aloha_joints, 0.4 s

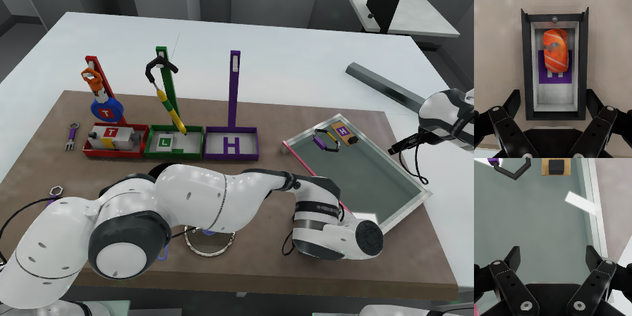R joints -9 -9 -12 -127 11 130 -52, 529 -563 213, 23 11 -97, 43 -90 0, 80. L joints -48 49 -41 -80 51 113 -104, 255 -278 29, 25 4 -97, 9 -100 -2, 88. Camera 5 0 851, 57 -2 -82, 4 -100 5
[-0.841, 0.854, -0.722, -1.396, 0.896, 1.965, -1.815, 1.00, -0.149, -0.149, -0.209, -2.219, 0.197, 2.270, -0.899, 0.91]

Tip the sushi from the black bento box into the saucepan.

[-0.844, 0.868, -0.711, -1.394, 0.911, 1.991, -1.834, 1.00, -0.149, -0.149, -0.209, -2.219, 0.197, 2.270, -0.899, 0.91]
